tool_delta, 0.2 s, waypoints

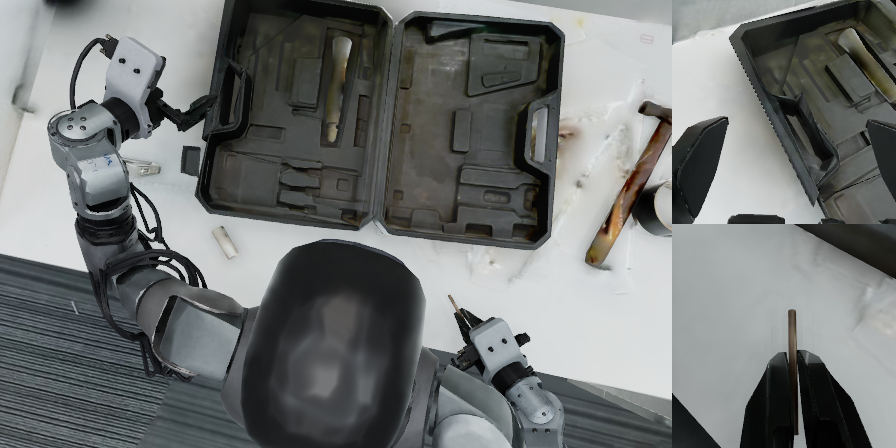R 185 761 -62, -39 64 66, 87 2 49, 4. L -203 634 255, 49 59 64, 80 -2 -59, 82. Camera 797, -1 99 10, 100 1 0

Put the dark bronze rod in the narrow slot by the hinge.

R595522536499521523496 L500500500500500500500
